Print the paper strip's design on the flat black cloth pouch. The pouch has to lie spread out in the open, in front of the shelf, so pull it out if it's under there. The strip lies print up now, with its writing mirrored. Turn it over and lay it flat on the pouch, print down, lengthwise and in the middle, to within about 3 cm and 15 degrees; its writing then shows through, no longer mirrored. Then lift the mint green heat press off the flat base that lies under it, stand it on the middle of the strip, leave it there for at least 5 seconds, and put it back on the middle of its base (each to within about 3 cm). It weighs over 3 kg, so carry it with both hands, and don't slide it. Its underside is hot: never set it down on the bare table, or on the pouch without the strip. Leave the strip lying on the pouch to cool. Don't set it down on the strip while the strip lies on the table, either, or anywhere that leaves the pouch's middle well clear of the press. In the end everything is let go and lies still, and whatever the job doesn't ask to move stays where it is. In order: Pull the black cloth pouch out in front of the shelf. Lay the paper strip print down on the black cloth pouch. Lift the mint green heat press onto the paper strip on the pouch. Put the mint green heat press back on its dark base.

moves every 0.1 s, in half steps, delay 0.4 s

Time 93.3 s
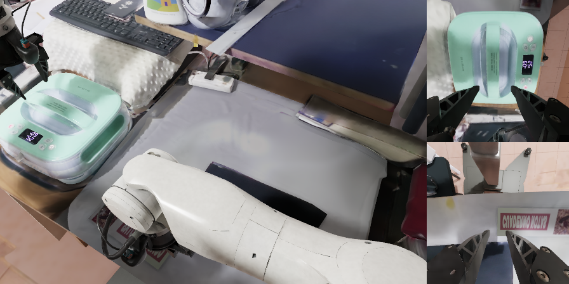C553 R479666305500600501416499554033e545593264 L394635388499600500453500411063e357569318

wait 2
R500506504
R500514506497502499500
R500526506e493480516
R498534505e492476518
R507532508
R504532505499502498500
R501524502
R499516498e496478512
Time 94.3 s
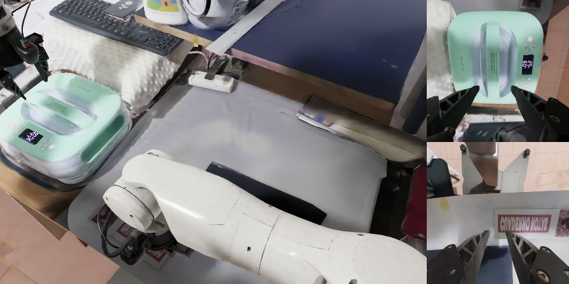C553 R478670307500600500416500555033e543592266 L394635388499600500453500411063e357569318

R500506500e498474511
R508500503
hold
hold
R501502502
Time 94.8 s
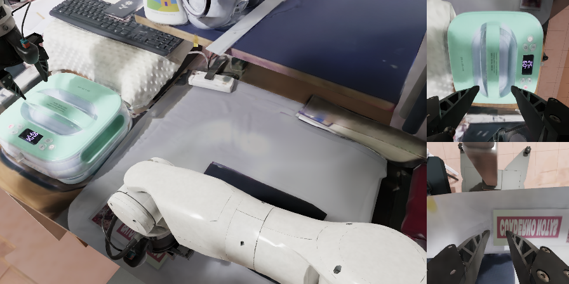C553 R478675307500600500417500556033e542590268 L394635388499600500453500411063e357569318

R501506502
R500508500
R499508498e498484507
R499508498e497480510
R505504502
R503506501
R500508500
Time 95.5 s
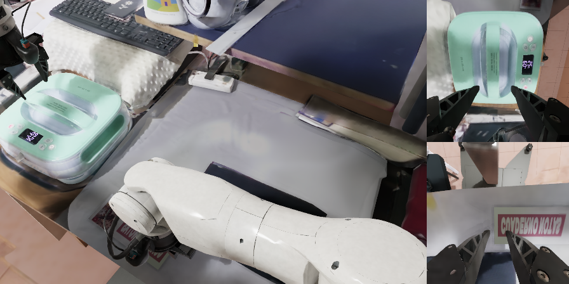C553 R477677307500600500417500556033e541588269 L394635388499600500453500411063e357569318

R500508500
R499508498
R499508498e498490505
R499510498e498490505
R500500500
